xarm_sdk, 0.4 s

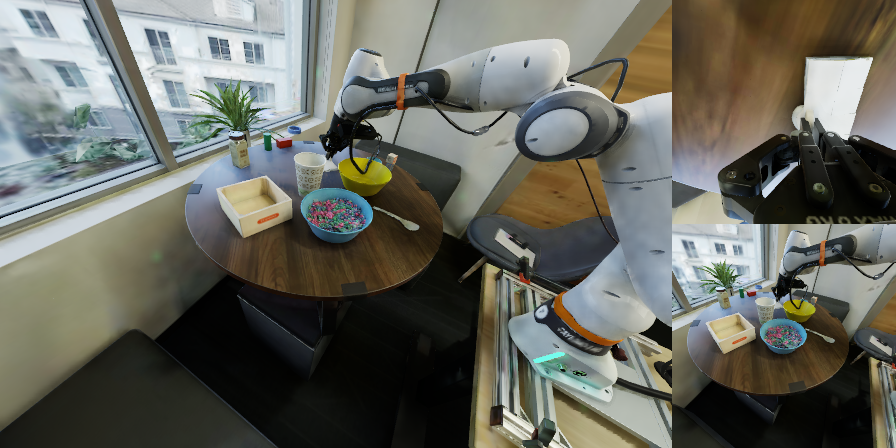R 821 -134 24, 27 -2 -96, 47 88 11, 8. Camera 410 529 374, 33 -67 -66, -83 -54 13
arm.set_servo_cartesian([821.2, -134.3, 24.5, 173.5, 14.3, 150.5])
arm.set_gripper_position(81)

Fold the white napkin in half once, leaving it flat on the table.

arm.set_servo_cartesian([816.9, -137.7, 30.9, 174.8, 14.7, 151.3])
arm.set_gripper_position(2)
